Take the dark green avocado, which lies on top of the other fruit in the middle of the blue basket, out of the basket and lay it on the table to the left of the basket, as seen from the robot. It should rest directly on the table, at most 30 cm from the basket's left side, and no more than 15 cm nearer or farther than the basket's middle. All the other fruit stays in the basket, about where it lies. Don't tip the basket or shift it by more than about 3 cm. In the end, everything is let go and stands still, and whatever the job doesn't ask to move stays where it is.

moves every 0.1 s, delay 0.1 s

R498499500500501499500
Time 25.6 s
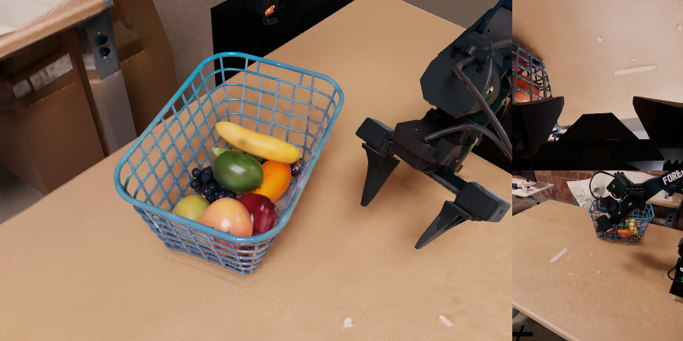C547 R543628345453577457560492420081

R494497502500504497500
R488494504500508495500
R482491507501511493500
R477489510501515491500
R474487513501518489500
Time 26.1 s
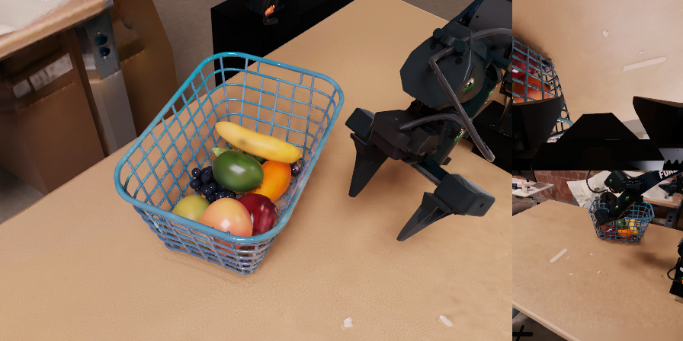C547 R536624347454582465546488412081

R472485517501520488500
R471483520500522488500
R472483523500524488500
R474483527501525487500
R477482528501524488500
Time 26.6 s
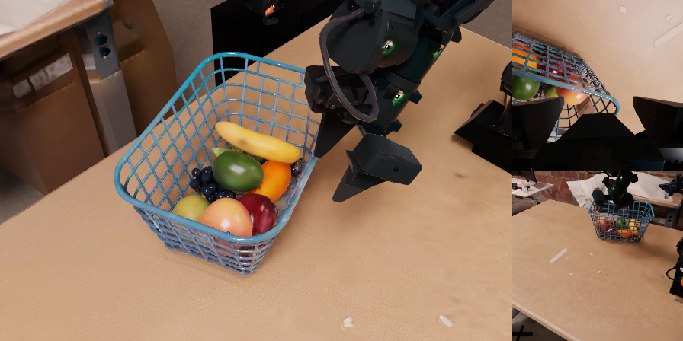C547 R521615357461590483505484402081

R480483529500523489500
R484485529500522490500
R488487528501521490500
R491489525501518492500
R494491521501515494500
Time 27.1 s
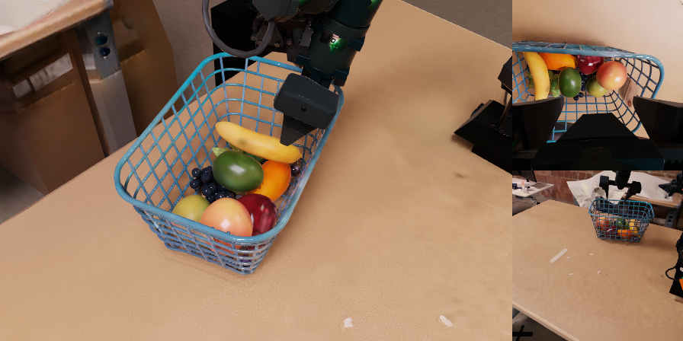C547 R513608372473596497465487407081

R497494515501511495500
R498496509500507497500
R500499503
hold
hold
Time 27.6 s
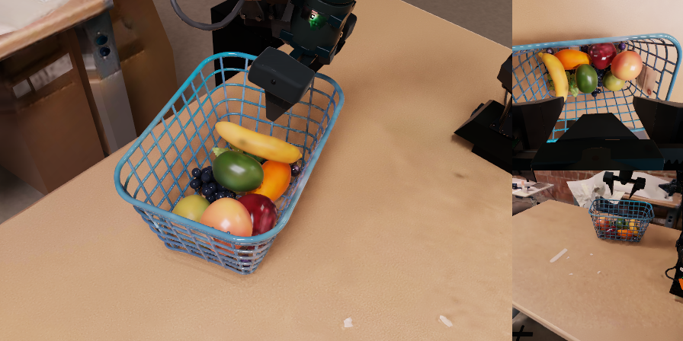C547 R512606376477597501455490411081

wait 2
R495509501501499499500
R482532505502499496500
R469560511503500492500
R465581518504501489500
R469588523504500489500
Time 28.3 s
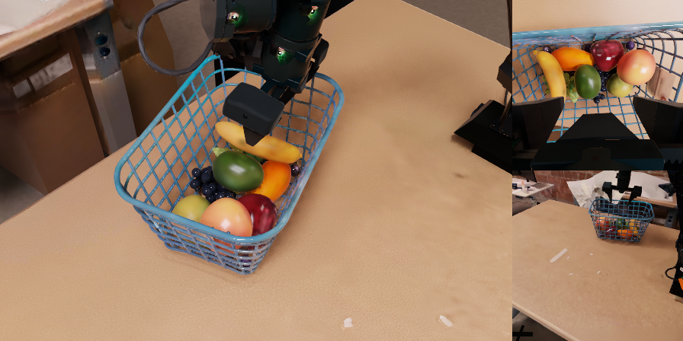C547 R501631382488599505454499411081

R479578522503500491500
R489552516501500494500
R496522506
R499504500
hold
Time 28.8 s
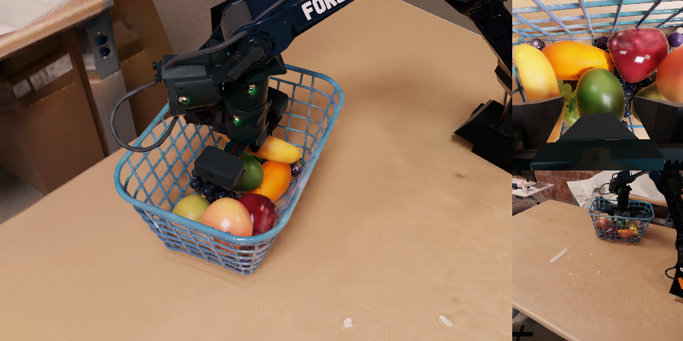C547 R498649387496600506454504411081

hold
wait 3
R500501501
R499503500
R500505500
R500505500
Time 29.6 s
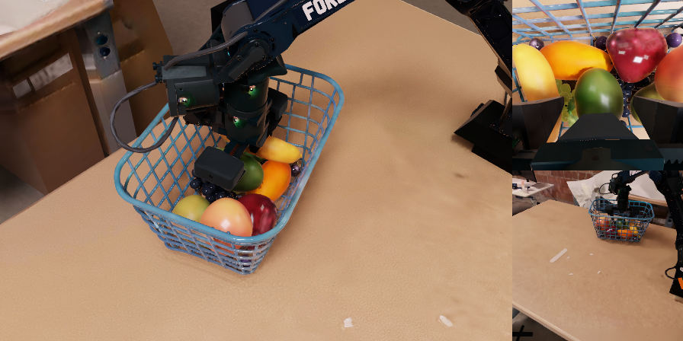C547 R498650387495600506454503411081

R500505501
R499505500
R500505500
R501506500
R500506501
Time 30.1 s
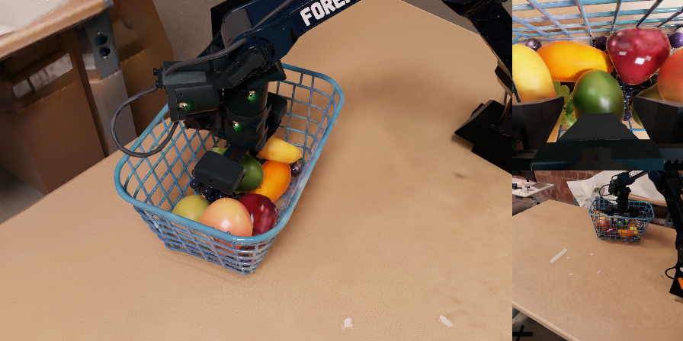C547 R498652387496600506454503411081

R500503500
R500501500500500500467
R500501499500499500467
R500501500500500500478
R500501500500500500489
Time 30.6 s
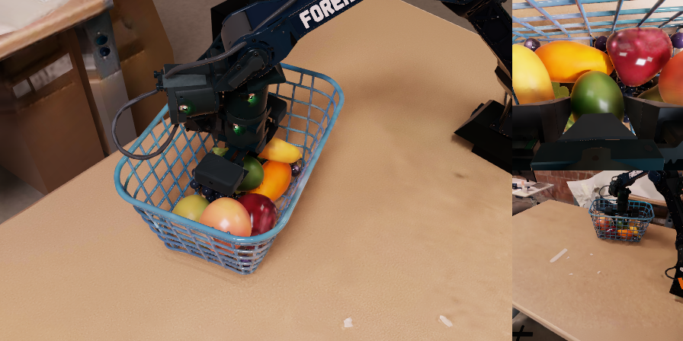C547 R497653387495600506455503411058

R500500500500500500490
R501501500500500500490
hold
hold
hold
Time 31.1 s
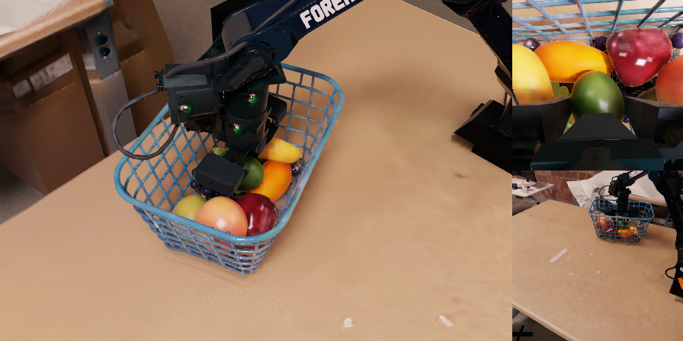C547 R497653387495600506455503411058

hold
R500495500
R500490501
R501475498499500502490
R502464496498500503490
R508456490497500505490
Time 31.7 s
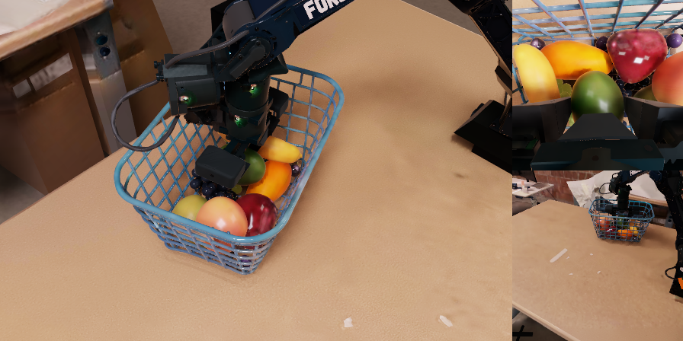C547 R498645386494600505455502411058

R514454485497500505490
R520456480497500505490
R523458479497500504490
R526462476498500504490
R527463474498500504490
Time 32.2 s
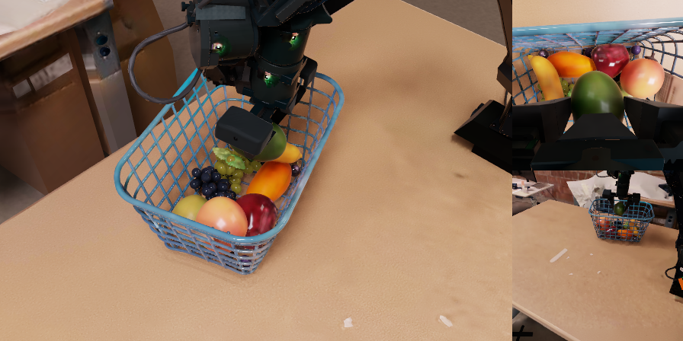C547 R508621375485599500455493411058

R529465471497500505490
R530466472497500505490
R530468472498500504490
R531469472498500503490
R524475477498500503490
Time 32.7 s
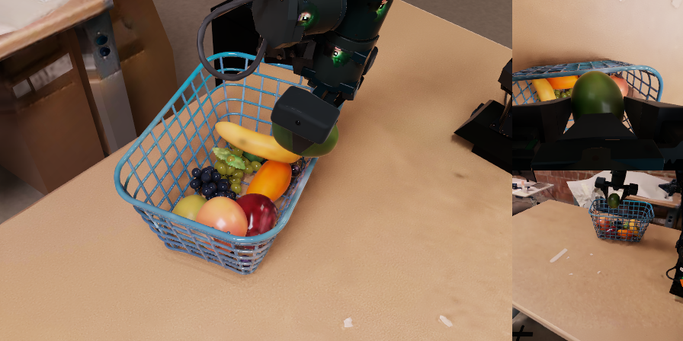C547 R523605360478598497456487411058

R519481482498500503490
R509490492
R503495498
hold
hold
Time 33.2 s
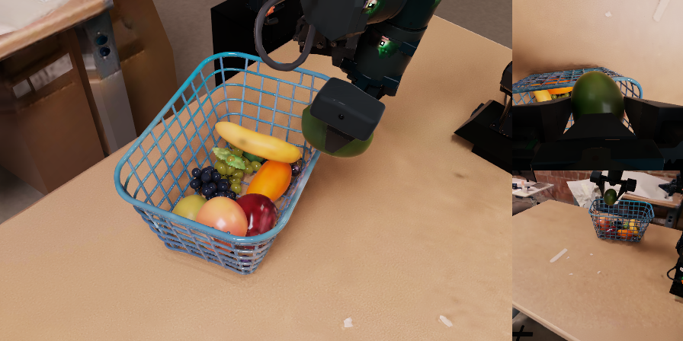C547 R526602357476597496456485412058

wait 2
R500507495500500499490
R503529482501500497490
R509558466502500494490
R519583457504500492490
R531595458505500491490
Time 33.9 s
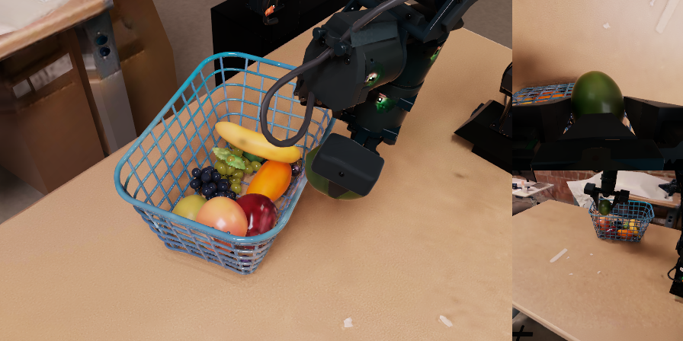C547 R530622346483599499456491411058

R542597467506500491490
R546588479506500493490
R541569490505500495490
R528542496503500497490
R511516499
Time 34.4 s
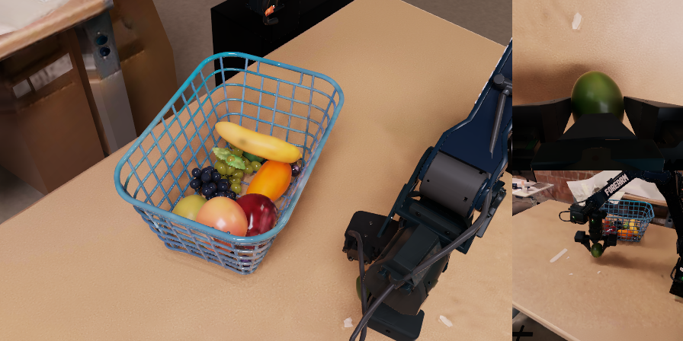C547 R550660337493599508455504411058

R502503500
hold
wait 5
R500502499
R500504500
R500505500
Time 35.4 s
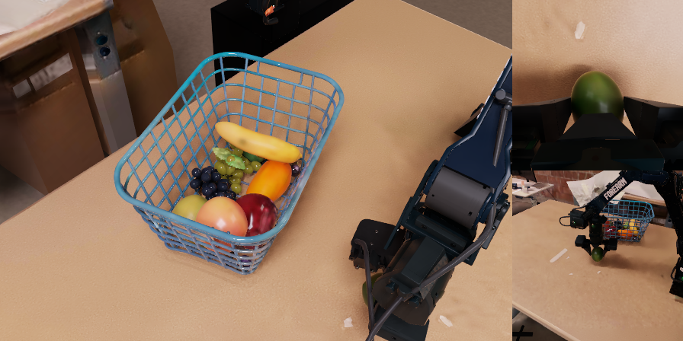C547 R550661337493599508455504411058

R500504500
R500504500
R501504500
R501505501
R500504500
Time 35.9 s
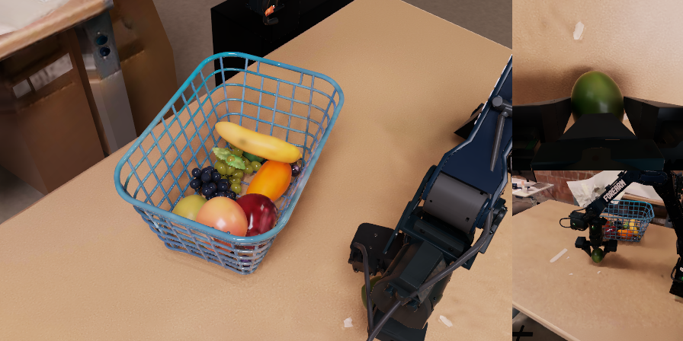C547 R550663337493599508455504411058

R500505501
R500505501
R500505501
R500500500
R500500500
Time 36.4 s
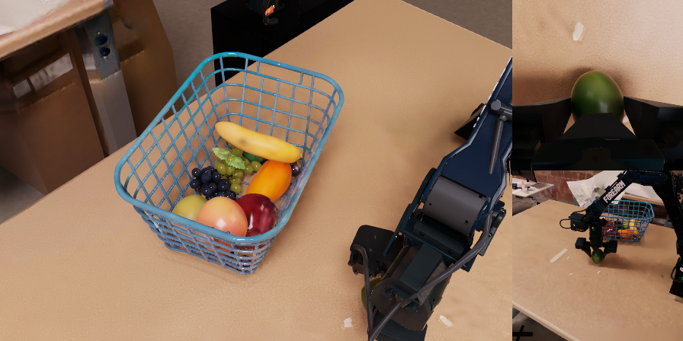C547 R550664337493599508455504411058

R500500499
hold
hold
R500501501500500500523
R500500500500500500523
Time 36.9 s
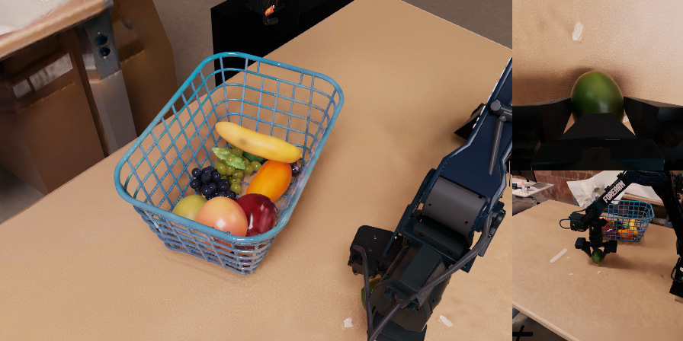C547 R550664337493599508455504411063

R501499500500500500516
R501498500
R510483495
R519469491
R526456487
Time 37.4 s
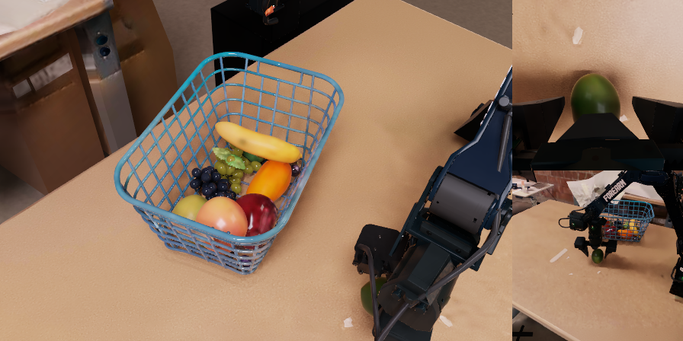C547 R555656334493599508456504410079

R529453487
R529451486
R529452487
R517472492
R505490498
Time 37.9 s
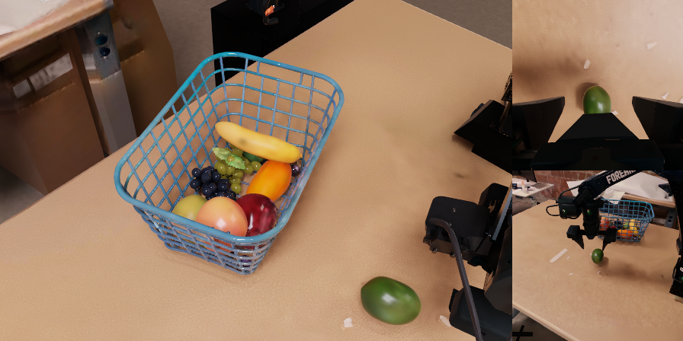C547 R567636328493599508455504411079

hold
hold
hold
hold
hold
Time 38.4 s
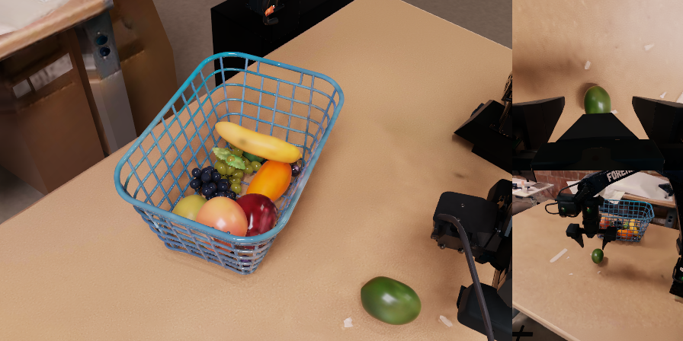C547 R567636328493599508455504411079

hold
hold
hold
hold
hold
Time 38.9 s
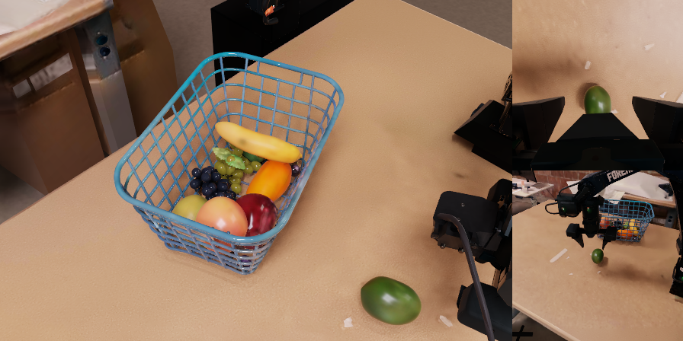C547 R567636328493599508455504411079

hold
hold
hold
hold
hold
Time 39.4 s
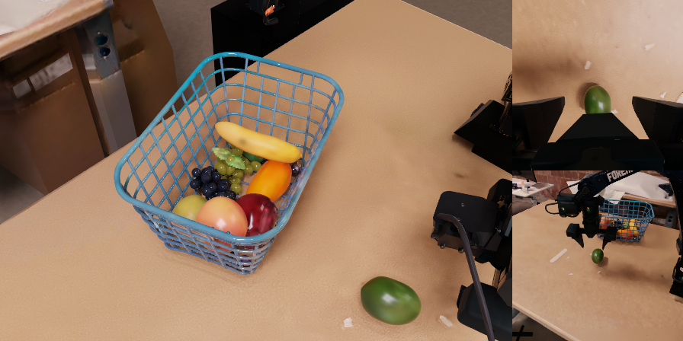C547 R567636328493599508455504411079

done
